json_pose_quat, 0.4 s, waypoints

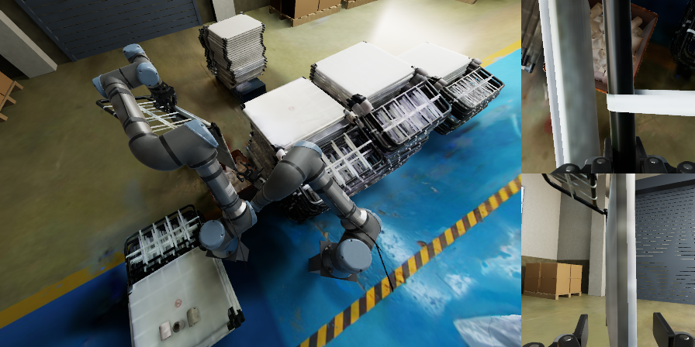R 485 321 615, 47 86 21, 87 -49 5, 61. L 588 655 961, 1 -2 -100, -87 49 -2, 21. Camera -116 -2 1587, 49 14 -86, 15 -99 -8
{"right": {"position": [0.485, 0.321, 0.615], "rotation": [0.378, -0.532, -0.334, -0.680], "gripper": 0.061}, "left": {"position": [0.588, 0.655, 0.961], "rotation": [0.001, 0.503, -0.864, 0.010], "gripper": 0.021}}

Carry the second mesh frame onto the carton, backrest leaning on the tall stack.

{"right": {"position": [0.484, 0.320, 0.614], "gripper": 0.060}, "left": {"position": [0.591, 0.652, 0.965], "rotation": [-0.003, 0.505, -0.863, 0.011], "gripper": 0.000}}
